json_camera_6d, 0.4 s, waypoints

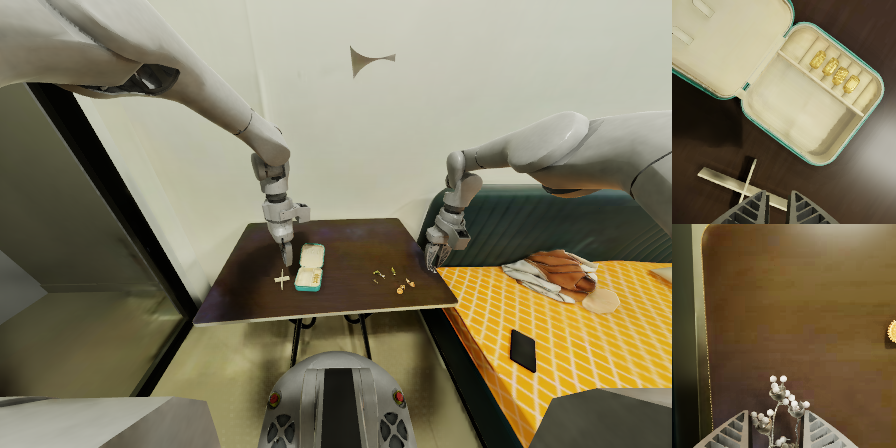R 382 159 744, -1 85 52, -100 1 -3, 27. L -172 132 666, -1 85 52, 54 44 -71, 10. Base. Camera 580, 1 -85 -52
{"right": {"position": [0.382, 0.159, 0.744], "rotation": [0.026, 0.523, -0.852, -1.000, 0.006, -0.027], "gripper": 0.027}, "left": {"position": [-0.172, 0.132, 0.666], "rotation": [0.839, -0.274, 0.470, 0.544, 0.442, -0.714], "gripper": 0.010}, "base": [0.000, 0.000, 0.000]}

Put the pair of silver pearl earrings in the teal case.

{"right": {"position": [0.381, 0.155, 0.741], "rotation": [0.032, 0.532, -0.846, -0.999, 0.002, -0.036], "gripper": 0.022}, "left": {"position": [-0.171, 0.132, 0.666], "rotation": [0.841, -0.274, 0.467, 0.541, 0.441, -0.716], "gripper": 0.011}, "base": [-0.001, -0.001, -0.001]}
